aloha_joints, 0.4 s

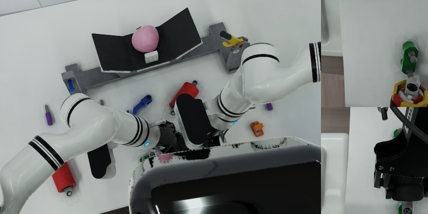R joints 52 91 -153 -91 -115 -58 -199, 254 -82 46, -1 21 -98, 100 6 0, 0. L joints -35 -112 130 82 123 61 -323, 253 -32 52, -2 -51 -86, 100 5 -5, 43. Camera 16 71 922, 36 -9 -93, -24 -97 0
[-0.605, -1.947, 2.261, 1.428, 2.155, 1.062, -5.632, 0.78, 0.916, 1.592, -2.666, -1.596, -2.010, -1.017, -3.470, 0.00]

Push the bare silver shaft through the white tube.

[-0.605, -1.947, 2.261, 1.428, 2.155, 1.062, -5.632, 0.00, 1.004, 1.481, -2.609, -1.624, -1.882, -1.075, -3.652, 0.75]
